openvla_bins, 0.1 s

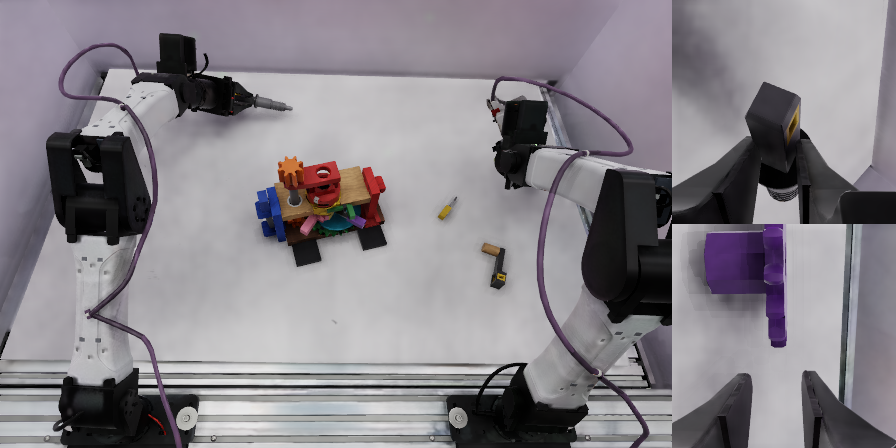R 413 -105 789, 55 -17 82, 76 -31 -58, 22. L -208 -285 868, 29 -27 92, 19 -92 -33, 17. Camera 704, 3 -46 -89

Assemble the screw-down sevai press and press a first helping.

128 128 128 128 128 128 65 128 128 128 128 128 128 0
